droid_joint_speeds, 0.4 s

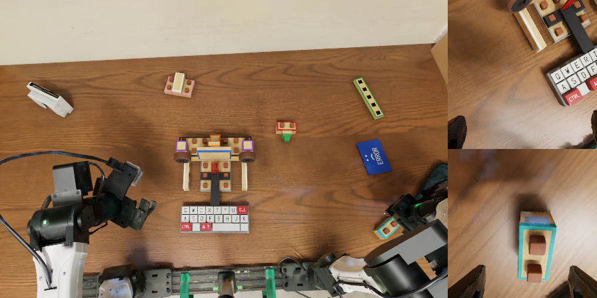R joints -60 91 57 -57 -1 -6, 130 -473 72, 0 3 -100, -81 -58 -2, 58. L joints 6 55 56 -69 24 31, 202 208 201, 36 -35 -86, -50 -86 14, 92. Camera 48 -5 911, 35 0 -94, -4 -100 -1

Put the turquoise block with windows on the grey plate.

[0.00, 0.07, -0.11, 0.19, 0.01, 0.00, 0.36, 0.01, 0.00, 0.00, 0.00, 0.00, 0.00, 0.01]
